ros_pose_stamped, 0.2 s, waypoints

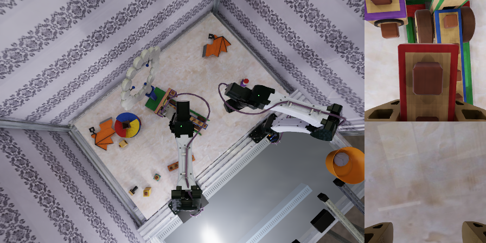R 231 -218 116, 14 0 -99, -25 -97 -3, 55. L 366 53 116, 35 -4 -93, 23 -97 13, 31. Camera 259 98 950, 9 -6 -99, -65 -76 -1
right_pose: {position: {x: 0.2310, y: -0.2175, z: 0.1156}, orientation: {x: -0.990, y: 0.126, z: -0.068, w: 0.007}}
right_gripper: {position: 0.0546}
left_pose: {position: {x: 0.3656, y: 0.0527, z: 0.1163}, orientation: {x: 0.975, y: 0.125, z: 0.176, w: 0.042}}
left_gripper: {position: 0.0311}

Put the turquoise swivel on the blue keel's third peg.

right_pose: {position: {x: 0.1841, y: -0.2763, z: 0.1191}, orientation: {x: -0.961, y: 0.273, z: -0.040, w: -0.001}}
right_gripper: {position: 0.0555}
left_pose: {position: {x: 0.3763, y: 0.0201, z: 0.1097}, orientation: {x: 0.969, y: 0.157, z: 0.190, w: 0.028}}
left_gripper: {position: 0.0008}
